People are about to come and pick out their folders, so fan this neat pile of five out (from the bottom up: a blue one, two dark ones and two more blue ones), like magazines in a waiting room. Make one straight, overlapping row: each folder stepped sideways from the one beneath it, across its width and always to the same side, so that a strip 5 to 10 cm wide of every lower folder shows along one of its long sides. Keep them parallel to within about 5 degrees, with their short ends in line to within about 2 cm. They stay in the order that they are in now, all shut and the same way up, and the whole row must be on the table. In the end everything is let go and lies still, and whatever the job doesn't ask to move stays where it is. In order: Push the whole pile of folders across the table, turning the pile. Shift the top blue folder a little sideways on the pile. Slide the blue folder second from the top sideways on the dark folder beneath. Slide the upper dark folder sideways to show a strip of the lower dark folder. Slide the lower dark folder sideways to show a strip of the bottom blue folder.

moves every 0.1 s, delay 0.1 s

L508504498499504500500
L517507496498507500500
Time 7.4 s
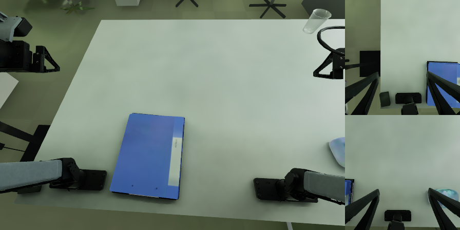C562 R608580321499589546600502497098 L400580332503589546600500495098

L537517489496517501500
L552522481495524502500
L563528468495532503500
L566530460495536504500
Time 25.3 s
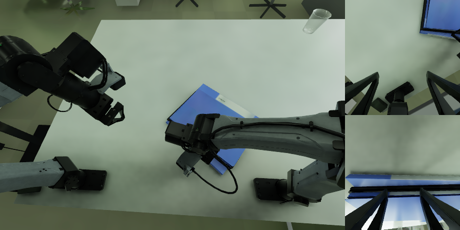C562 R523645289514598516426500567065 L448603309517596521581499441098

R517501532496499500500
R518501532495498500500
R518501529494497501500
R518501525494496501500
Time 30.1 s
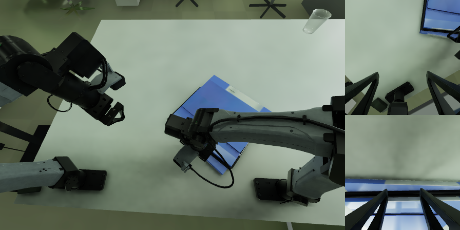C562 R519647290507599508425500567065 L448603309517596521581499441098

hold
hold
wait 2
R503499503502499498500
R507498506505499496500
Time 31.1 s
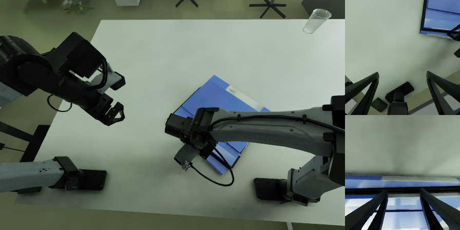C562 R521646294510599512425499566065 L448603309517596521581499441098

R520500524497498497500
R521500523497497497500
R521500522497497497500
R521500520497498497500
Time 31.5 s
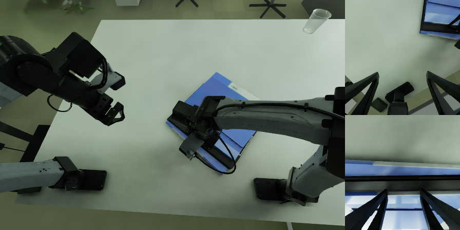C562 R526646301510599510426501567065 L448603309517596521581499441098

R518500515498498497500
R515500510498499497500
R510500504498499497500
R507500500499499498500
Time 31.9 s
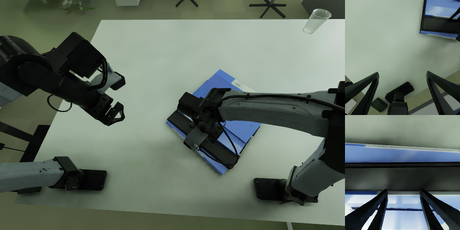C562 R529647305511599509426502567065 L448603309517596521581499441098

R506500500
R506500500
R506500500
R506500500
R506500500
R506500500
R506500500
R505499500
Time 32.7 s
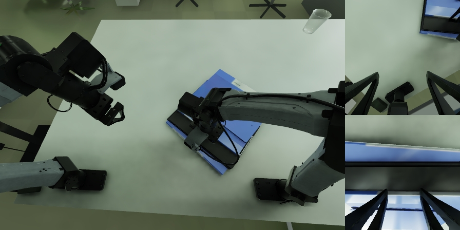C562 R530647305511599509425503566065 L448603309517596521581499441098

R503499500
R501499500
hold
hold
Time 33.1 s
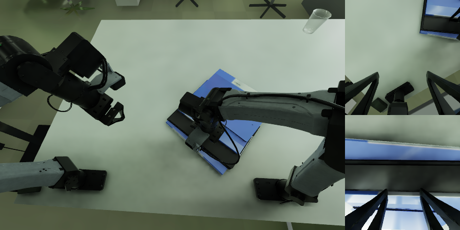C562 R531647305513599508425504566065 L448603309517596521581499441098

hold
R498495500
R495491499
R490485496
R483480494
R475483485503501503500
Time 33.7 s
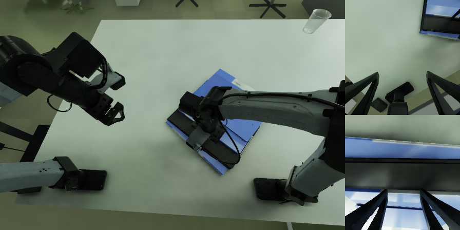C562 R531644305515599508425506566065 L448603309517596521581499441098

R469488473503500503500
R470496465503501503500
R471499464503502504500
R478506472503504505500
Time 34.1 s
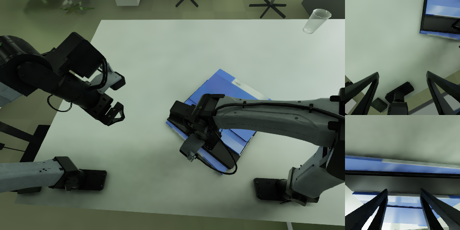C562 R524642295514598511424504564065 L448603309517596521581499441098

R484512477502504505500
R491516485501504504500
R492515491501503505500
R490511496502502506500
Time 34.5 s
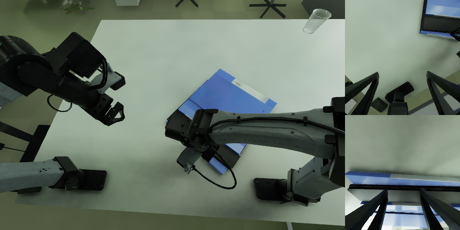C562 R524646289516598511425504566065 L448603309517596521581499441098

R489509497501501506500
R487504497501500506500
R486501498501500505500
R487500497501500505500
